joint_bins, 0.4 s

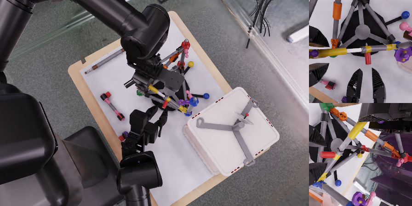R joints -18 -42 50 -137 -50 52 -40, 402 -23 149, 75 39 -53, 57 -79 23, 28. L joints -117 21 -115 -94 122 73 11, 404 73 209, -1 -2 -100, -88 -47 1, 30. Camera 270 -193 1102, 13 21 -97, 85 -53 0

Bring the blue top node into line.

131 124 125 121 125 129 125 81 119 126 123 127 130 126 121 81
